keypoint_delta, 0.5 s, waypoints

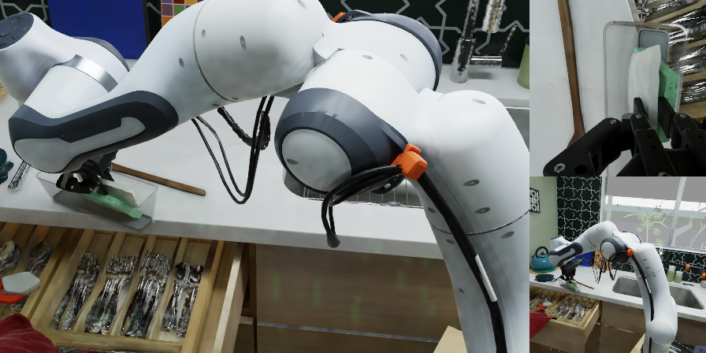R -269 679 868, 16 94 29, -43 33 -84, 19. Camera 1002, 0 61 80, 100 0 0

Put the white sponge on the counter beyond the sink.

R501491500491507484508494516
